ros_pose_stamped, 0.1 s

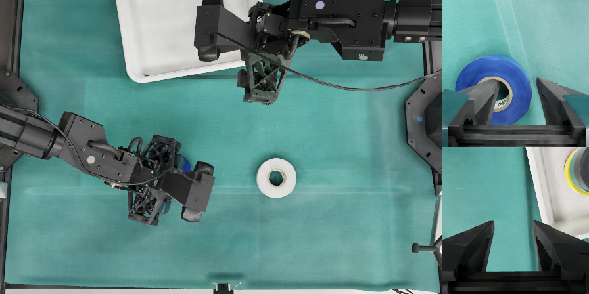R 69 -38 121, 2 24 -97, 100 -7 0, 39. L -128 105 15, -7 -23 -97, -96 27 1, 39. Camera -159 15 769, 14 -1 -99, 0 -100 1
right_pose: {position: {x: 0.0688, y: -0.0381, z: 0.1209}, orientation: {x: -0.725, y: -0.678, z: -0.090, w: 0.084}}
right_gripper: {position: 0.0391}
left_pose: {position: {x: -0.1275, y: 0.1050, z: 0.0146}, orientation: {x: 0.601, y: -0.790, z: 0.072, w: 0.100}}
left_gripper: {position: 0.0386}

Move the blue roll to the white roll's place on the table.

right_pose: {position: {x: 0.0286, y: -0.0526, z: 0.1255}, orientation: {x: -0.691, y: -0.711, z: -0.089, w: 0.092}}
right_gripper: {position: 0.0398}
left_pose: {position: {x: -0.1289, y: 0.1068, z: 0.0138}, orientation: {x: 0.598, y: -0.792, z: 0.070, w: 0.100}}
left_gripper: {position: 0.0401}
